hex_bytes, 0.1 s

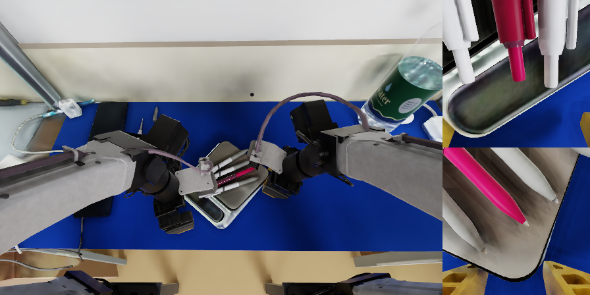R 116 532 210, -37 92 14, 34 0 94, 42. L -95 537 155, 21 98 -1, 29 -7 -96, 94. Camera 555, 0 88 48, 100 0 0

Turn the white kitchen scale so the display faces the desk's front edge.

81D82781085582C7738D87FA85980682881675C000
